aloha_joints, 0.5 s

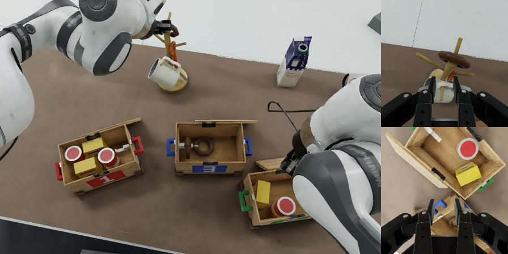R joints 23 -22 3 -130 1 114 147, 416 -199 256, 10 3 -99, -86 50 -7, 34. L joints -16 9 -4 -103 16 150 -35, 729 220 306, 63 -4 -77, 9 -99 13, 31. Camera 147 0 880, 44 9 -89, 19 -98 -1
[-0.282, 0.149, -0.067, -1.791, 0.278, 2.611, -0.617, 0.35, 0.399, -0.387, 0.048, -2.275, 0.012, 1.998, 2.559, 0.39]

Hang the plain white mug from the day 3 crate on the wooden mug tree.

[-0.274, 0.186, -0.062, -1.874, 0.381, 2.847, -0.465, 0.35, 0.399, -0.387, 0.048, -2.275, 0.012, 1.998, 2.559, 0.39]
